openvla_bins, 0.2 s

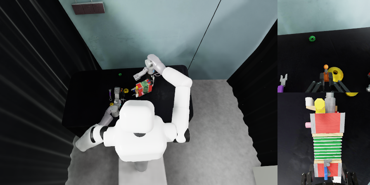R 93 -99 1332, 0 48 88, -48 -77 42, 60. L -160 -10 1388, 12 -61 78, 99 7 -9, 12. Camera 1278, 0 -48 -88

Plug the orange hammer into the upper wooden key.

128 128 128 128 128 128 69 136 130 121 132 143 152 0
